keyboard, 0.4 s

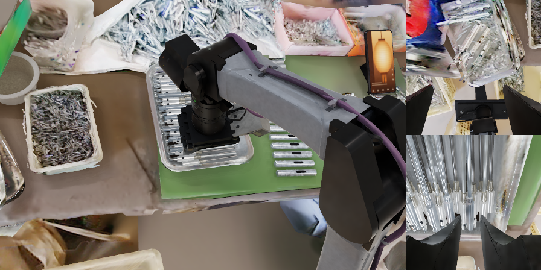R 91 652 325, 16 99 4, 19 1 -98, 23. L -369 407 247, -4 89 45, 100 0 8, 87. Camera 703, 16 87 47, 98 -18 0

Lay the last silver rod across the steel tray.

R> d19 r89 w13 i10 q10 l9 z43
